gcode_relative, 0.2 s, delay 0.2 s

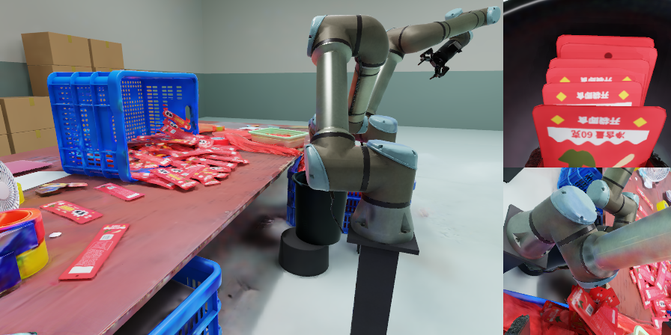R -178 -669 845, 58 58 -57, 69 1 72, 88. L 204 -142 344, -23 39 -89, 87 49 0, 67. Camera 62 1084 790, 35 -90 -28, -93 -36 0

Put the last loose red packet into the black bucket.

T1 G91 G1 X0.0 Y0.0 Z0.0 A0.0 B0.0 C0.0 S87.5
T2 G91 G1 X-0.2 Y0.9 Z-0.7 A0.0 B0.0 C0.3 S87.5
